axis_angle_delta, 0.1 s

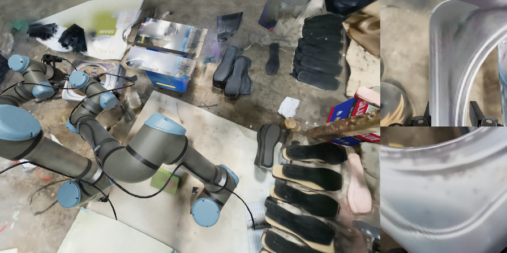R 496 284 80, 7 5 -100, 70 -72 1, 78. L 620 560 98, 30 0 -95, -1 -100 0, 45. Camera 190 -261 980, 22 8 -97, 11 -99 -5

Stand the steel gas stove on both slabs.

right position: 0.2 0.4 1.0; rotation: 0.80 -0.59 0.03 0.9; gripper: 4.7
left position: 0.0 -0.2 0.6; rotation: -0.43 -0.31 -0.85 0.3; gripper: 2.3
